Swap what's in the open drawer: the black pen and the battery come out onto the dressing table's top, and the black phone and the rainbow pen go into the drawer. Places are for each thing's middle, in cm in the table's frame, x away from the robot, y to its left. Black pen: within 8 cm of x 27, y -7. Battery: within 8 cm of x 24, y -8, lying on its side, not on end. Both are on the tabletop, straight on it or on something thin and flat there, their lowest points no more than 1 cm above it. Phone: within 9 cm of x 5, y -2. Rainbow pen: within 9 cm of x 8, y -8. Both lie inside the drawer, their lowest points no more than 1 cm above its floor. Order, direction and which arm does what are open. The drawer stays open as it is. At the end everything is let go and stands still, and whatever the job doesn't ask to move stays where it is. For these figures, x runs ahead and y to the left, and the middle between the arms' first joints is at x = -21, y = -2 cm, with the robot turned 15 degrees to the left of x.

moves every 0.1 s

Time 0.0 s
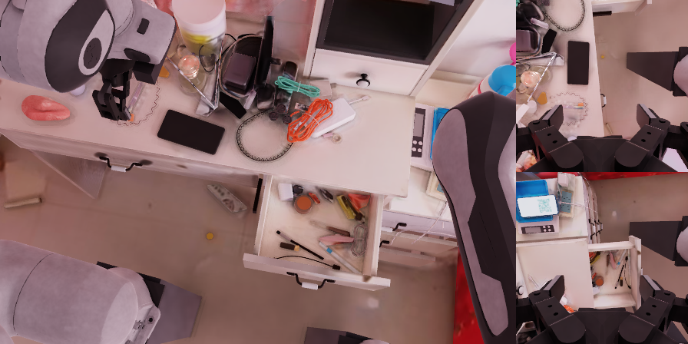C572 R574667301498600499475499403085e545583187 L447668336498600499474498404085e416583223

R493506500500500500460
R486513499500501500460
R477521499500502500460
R474524499500502501460
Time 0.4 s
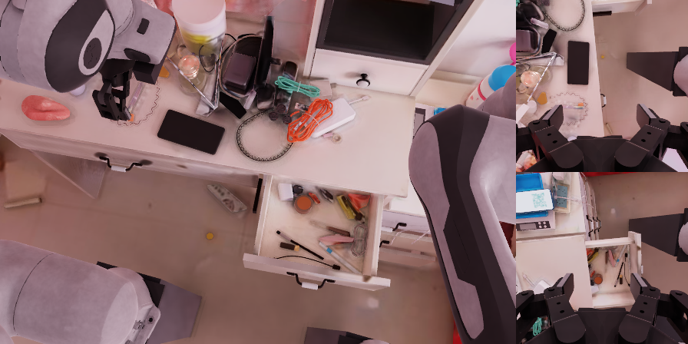C572 R567673301498600499473498404060e545583187 L447668336498600499474498404085e416583223

R476521500500502501460
R477521500500503501464
R475522500500503501473
R472525499500503501481
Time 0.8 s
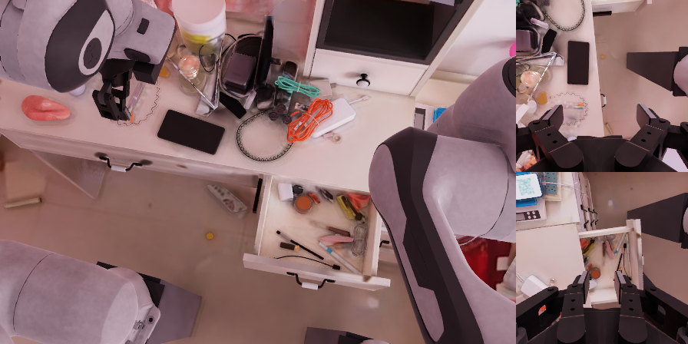C572 R557682301496600499469498405026e546583187 L447668336498600499474498404085e416583223

R483516500500502500490
R484515500500502500500
R479519501499503501500
R471527499499504501500
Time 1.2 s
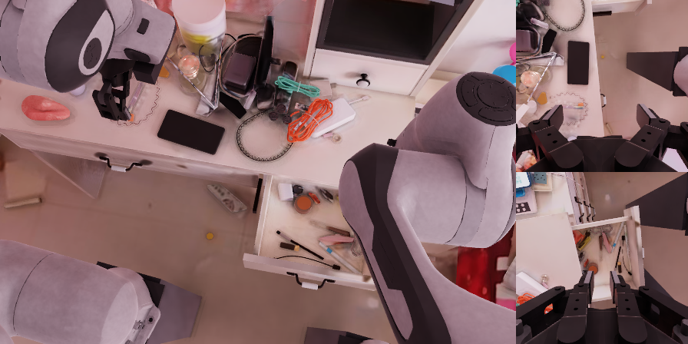C572 R549690300496600498466497406020e546582190 L447668336498600499474498404085e416583223

R482518500
R484514500500502501500
R479518500500503501500
R471527500500504501500
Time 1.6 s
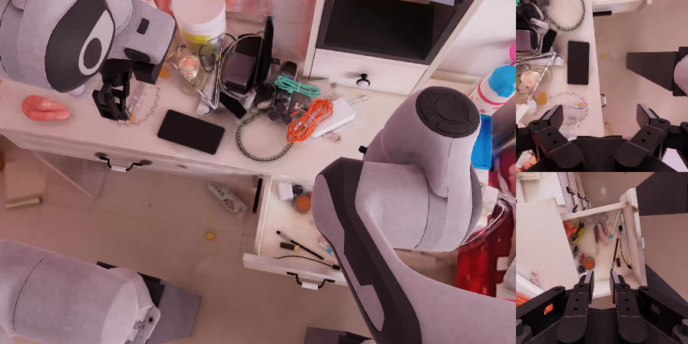C572 R540697300495600498462496408020e547580195 L447668336498600499474498404085e416583223

R482518500
R484514500500502501500
R479517500500503501500
R470527499499503501500
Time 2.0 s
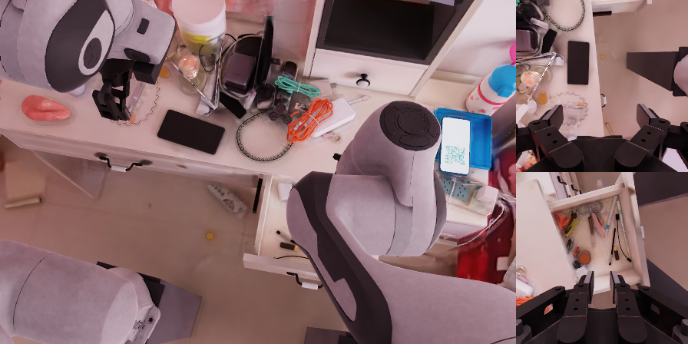C572 R532705300493600498458496409020e547578202 L447668336498600499474498404085e416583223

R482519500
R486516501500502501500
R482520500500503501500
R474530498500504501500
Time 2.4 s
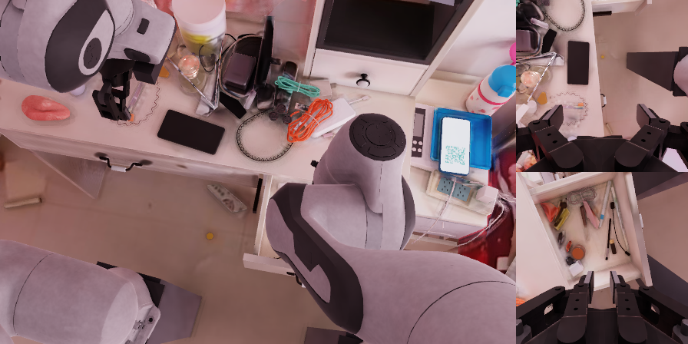C572 R524714299492600498455495411020e547576212 L447668336498600499474498404085e416583223

R484521500
R489518501
R487523500500502501500
R481535499500503501500
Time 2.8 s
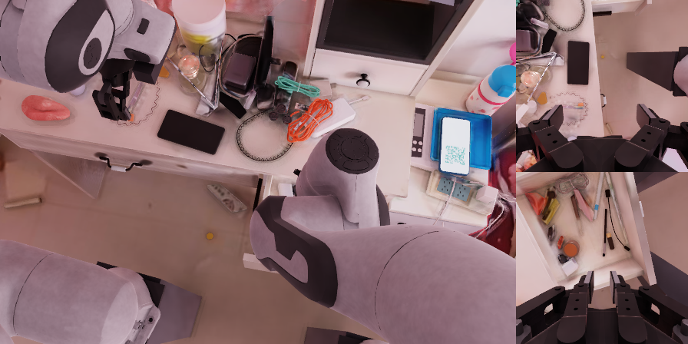C572 R518724299491600499452495412020e545576226 L447668336498600499474498404085e416583223

R488523501
R492520502
R492524501
R489538499499501501500
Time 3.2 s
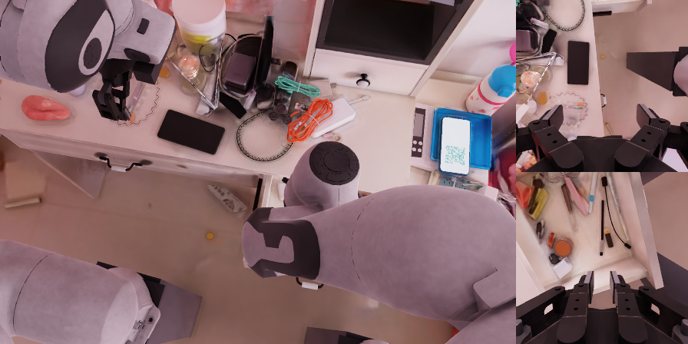C572 R514734299491600499451494413020e544578242 L447668336498600499474498404085e416583223

R493526501
R496521503
R497525501
R496537498
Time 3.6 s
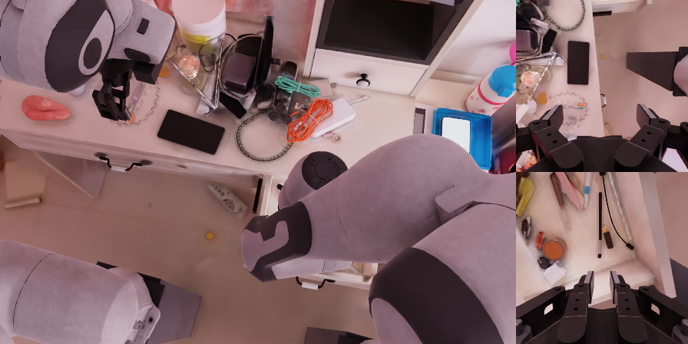C572 R512746298490599498450493413020e542584258 L447668336498600499474498404085e416583223

R498527501
R498517503
R497515501
R498520498
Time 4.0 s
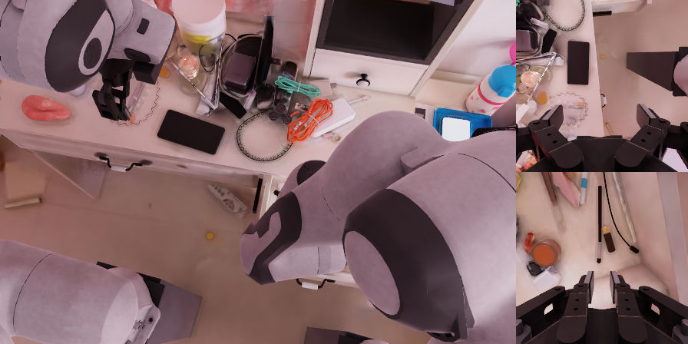C572 R511754299490599498450493413020e540591269 L447668336498600499474498404085e416583223

R499518501
R499511502
R498508501
R499508500
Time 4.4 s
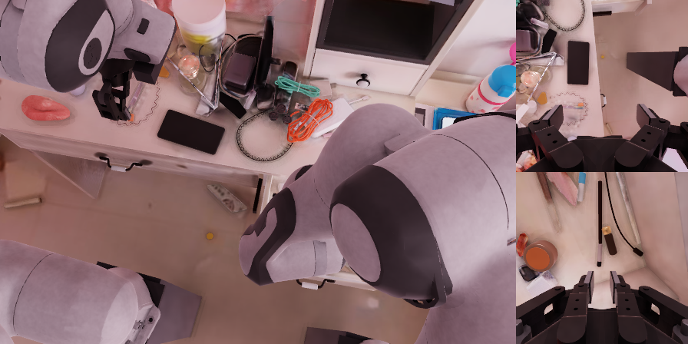C572 R511759299490599498450493414020e538596274 L447668336498600499474498404085e416583223

R500508500
R500508500
R499509500
R499508501
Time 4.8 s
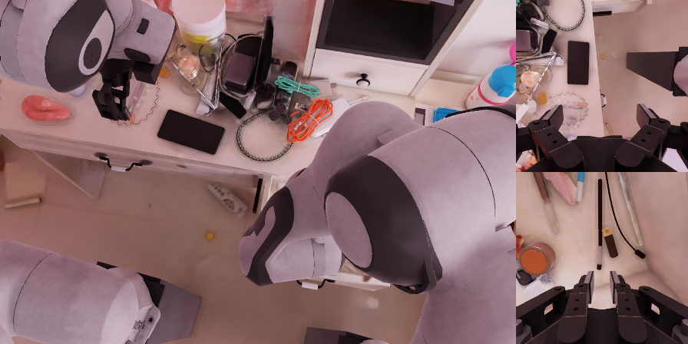C572 R511762299490599498450493414020e537598277 L447668336498600499474498404085e416583223

R499505501
hold
hold
hold
R500508500
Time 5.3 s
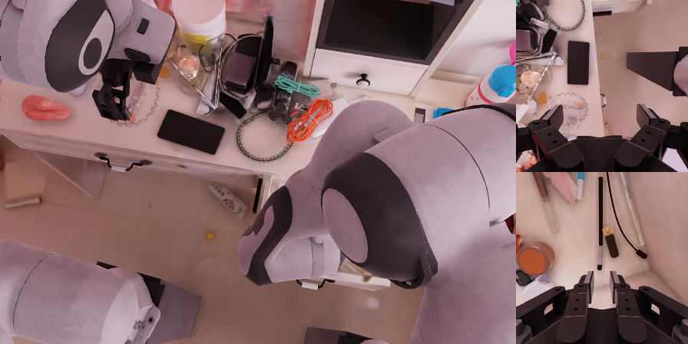C572 R511763299490599498450493413020e537600278 L447668336498600499474498404085e416583223

R500517500
R499515501
R499512502
R498509502
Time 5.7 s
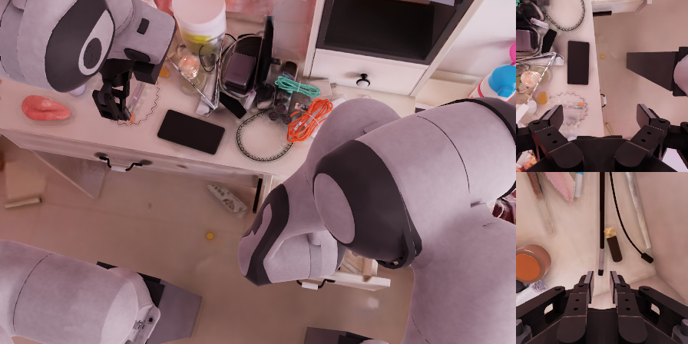C572 R510768299490599498450493413020e536605283 L447668336498600499474498404085e416583223

R499512500
R499512500
R499508501
R499507501
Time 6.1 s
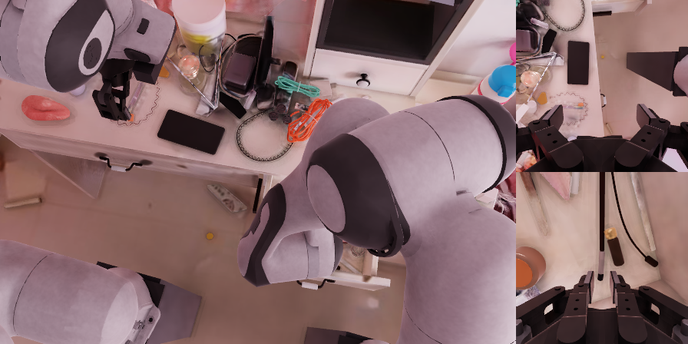C572 R510772299490599498450493413020e535609286 L447668336498600499474498404085e416583223

R499508500
R500509500
R499507500
R499503501
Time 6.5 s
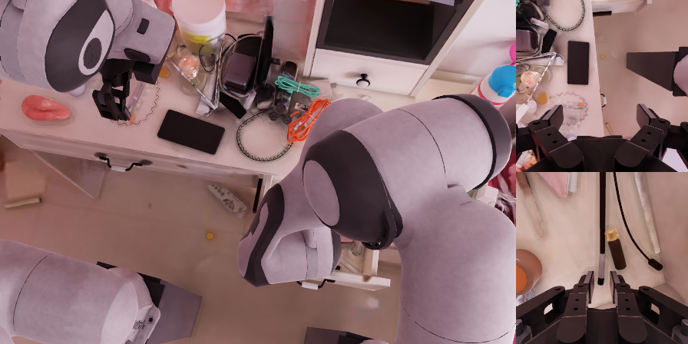C572 R510774299490599498450494413020e534612287 L447668336498600499474498404085e416583223

hold
hold
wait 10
R499501500500500500480
R499502500500500500480
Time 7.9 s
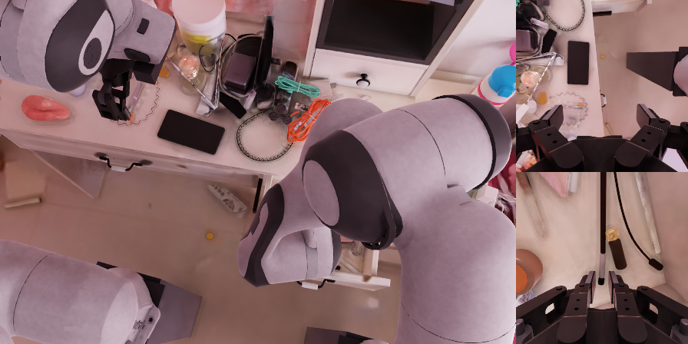C572 R510774299490599499450494413013e534612287 L447668336498600499474498404085e416583223

R499502500500500500483
R499502499500500500491
R499498499500500500493
R500493499500500500493
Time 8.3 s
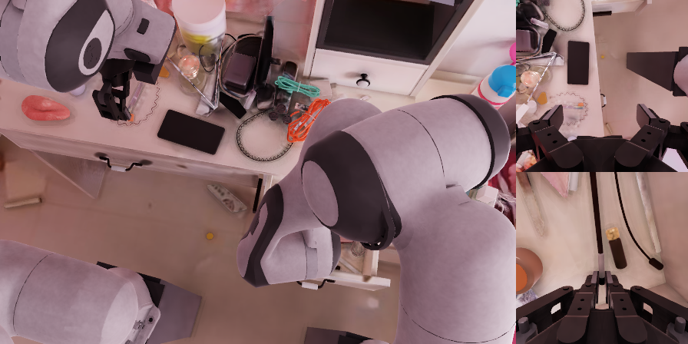C572 R510774299490599499451494413007e534611287 L447668336498600499474498404085e416583223

R501485500500501500493
R503478500
R503476499
R503477499
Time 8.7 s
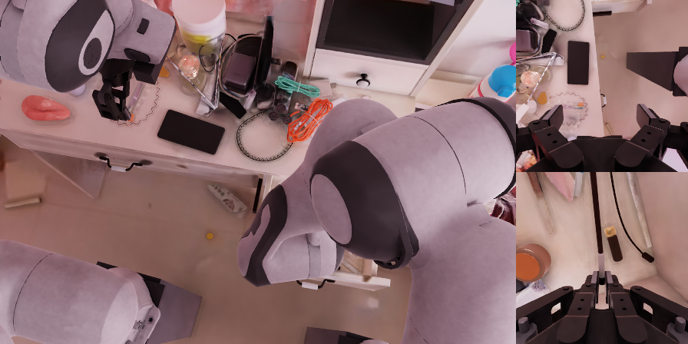C572 R510767299490600499450494414007e535604282 L447668336498600499474498404085e416583223

R502486500
R501494499
hold
hold
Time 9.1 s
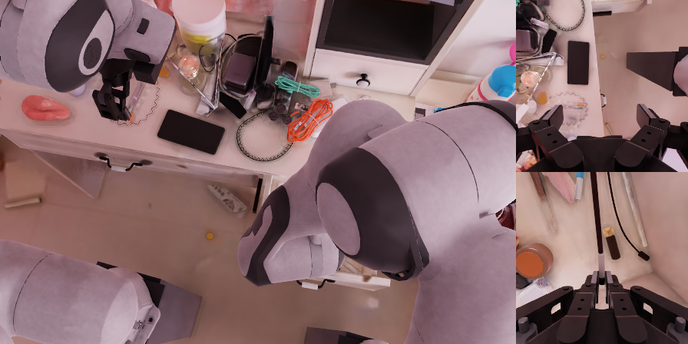C572 R511765299490600498450494414007e536602280 L447668336498600499474498404085e416583223

hold
hold
hold
R502490500
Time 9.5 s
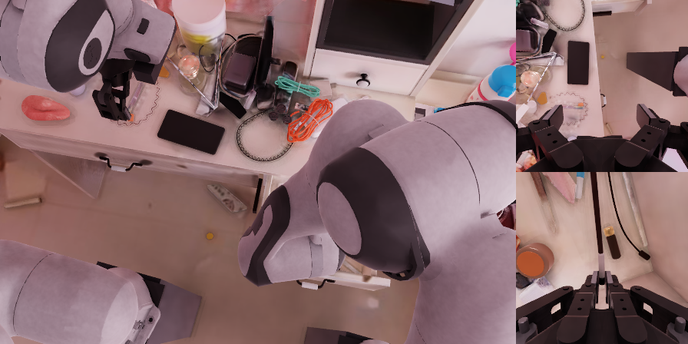C572 R511764299490599499450494414007e537600278 L447668336498600499474498404085e416583223

R503481500
R504464500
R505455500
R506452501
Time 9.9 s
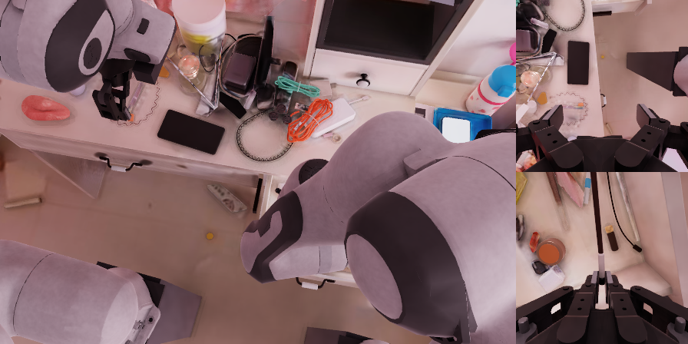C572 R512749300490600499450494414007e541589265 L447668336498600499474498404085e416583223

R508456502
R511463507
R513467511500499499493
R516474516
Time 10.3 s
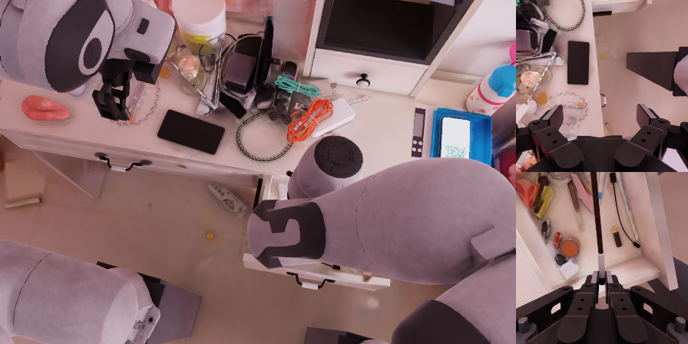C572 R517734304491600500450495413007e545579246 L447668336498600499474498404085e416583223

R518478518500498500493
R522486523
R523490526500499500493
R515495519
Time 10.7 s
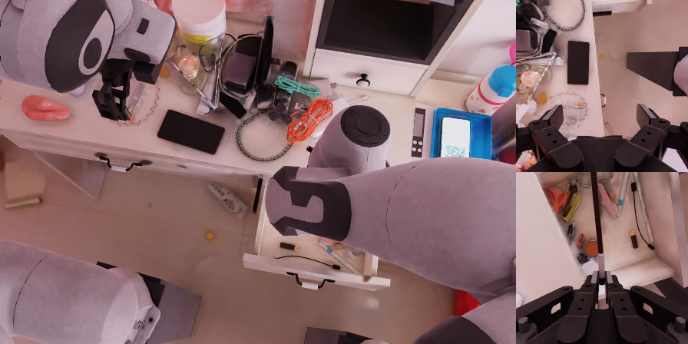C572 R526728313491600500451496413007e548578242 L447668336498600499474498404085e416583223

R516499519501499499493
R519500523
R523501528501499499493
R523501528500498499493
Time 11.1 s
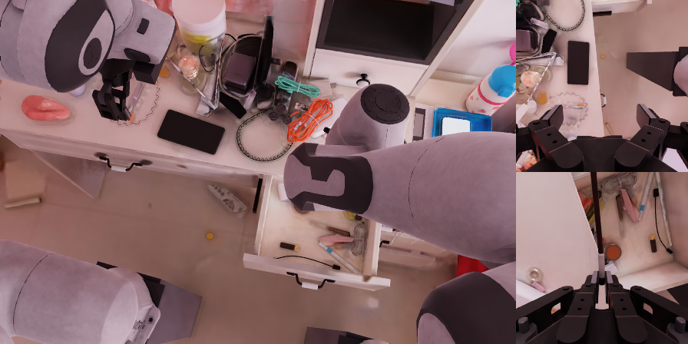C572 R534727323492600502453498412007e550579247 L447668336498600499474498404085e416583223

R520502526
R522502527501498500493
R514502517
R514505517
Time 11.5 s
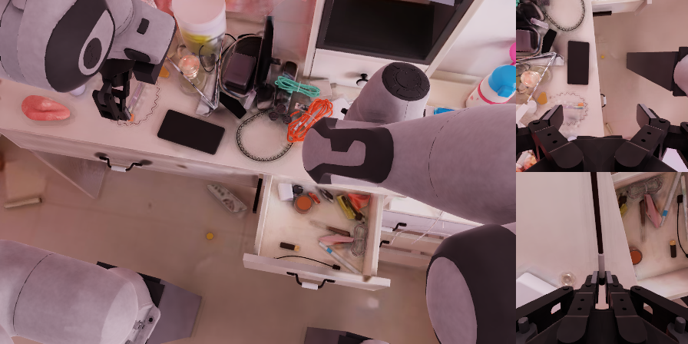C572 R541728332492600503454499411007e554581253 L447668336498600499474498404085e416583223

R514506520
R520508526500499499493
R513506514
R505507507
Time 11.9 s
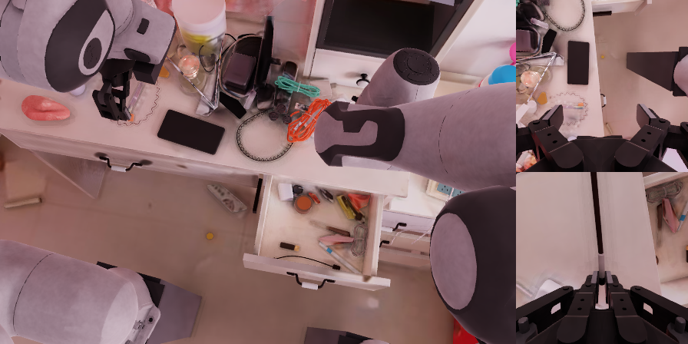C572 R547730339492600503455499411007e556584260 L447668336498600499474498404085e416583223

R503509507
R507512511
R507512510
R505507506
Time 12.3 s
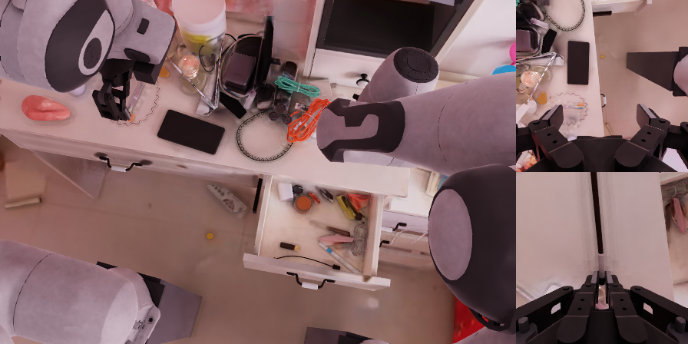C572 R549734342492600503455499411007e557587264 L447668336498600499474498404085e416583223

R502506503
R502507502
R501508502
R501508502
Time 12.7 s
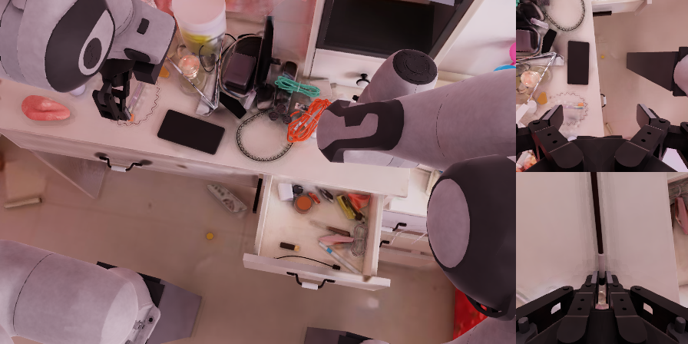C572 R549737343492600503455499411007e558588266 L447668336498600499474498404085e416583223

R501507502
R501504501
R501502501
hold
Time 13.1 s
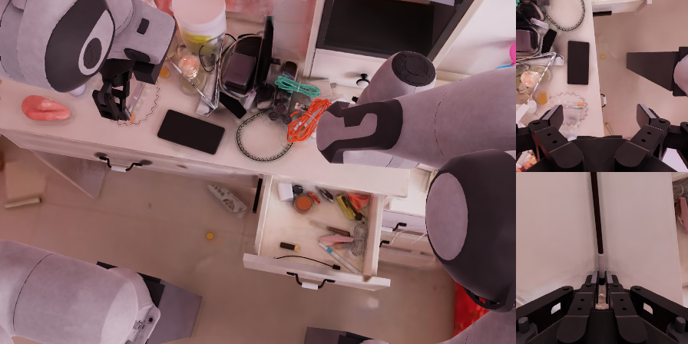C572 R549738343492600503455499411007e558589268 L447668336498600499474498404085e416583223

hold
R501499501501500499519 L502510502
R501499501501500499519 L503519504
R500493498500500500518 L506531508500501500500
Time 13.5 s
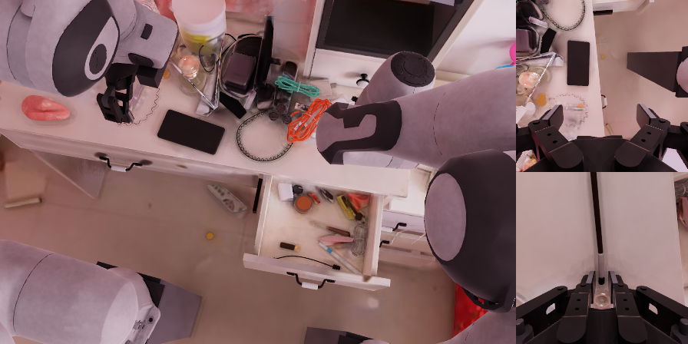C572 R549738343493600503455500411020e557589267 L448673337498600499474498404085e417582225

R500487496499499500510 L508535509500502499500
R499484497 L507532508
R494485492499499500500 L506532508501502499500
R490488486498498501500 L506532509
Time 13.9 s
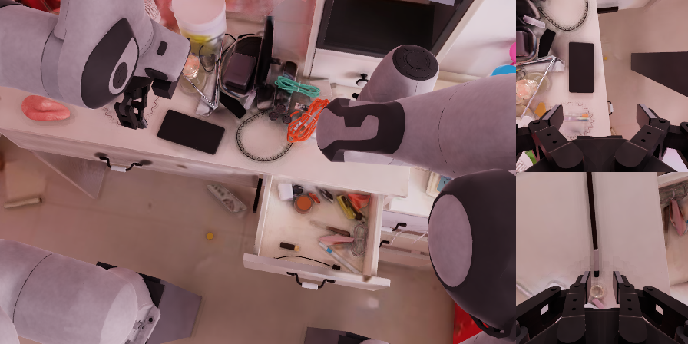C572 R548732341493600502457498410026e556586262 L450687340499600499471499404085e419578234

R488487483497498501500 L507536509500502500500
R492490490 L505523506
R489494487497498501500 L506521506500502499500
R483497479496496501500 L506525507
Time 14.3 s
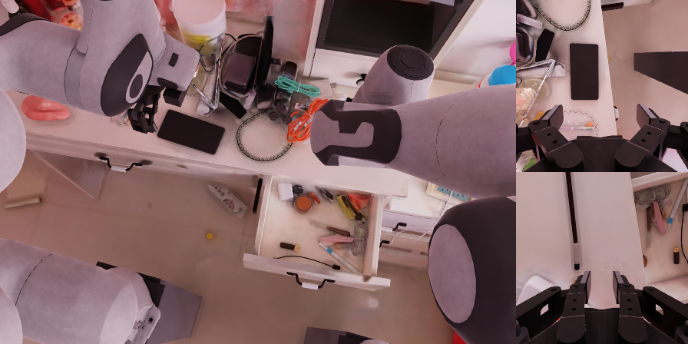C572 R543729334492600497460494409026e555583257 L452697343499600499469499405085e422576244

R477494473495495501500 L507538508500502499500
R486493483497497500500 L505527507
R487497483496497501500 L505521506
R483501478495496501500 L506524507
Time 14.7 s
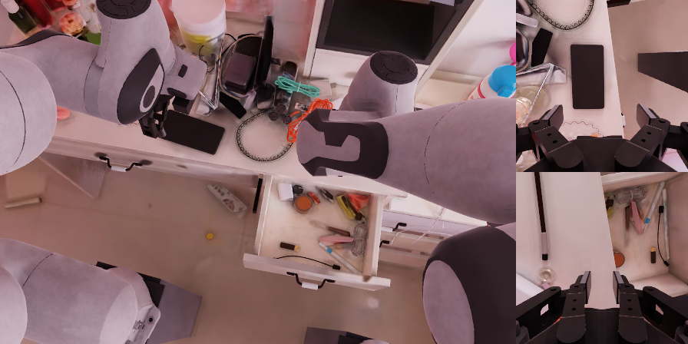C572 R536728326491599490466487407026e552581252 L454709345500600499467499405085e426575257

R475501471493494501500 L508537509500501500500
R483498482496496500500 L506526507
R487501484496497500500 L505521507
R485506479495496500500 L505524507
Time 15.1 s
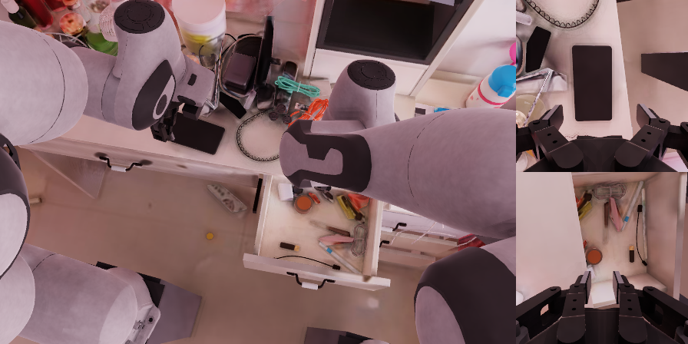C572 R529728316492598481472480406026e550580251 L456720348500600500467500406085e430576270

R482508477495496500500 L506531507
R482511480496497501500 L505525506
R485516480495496501500 L504513505
R488515483496497500500 L502508503
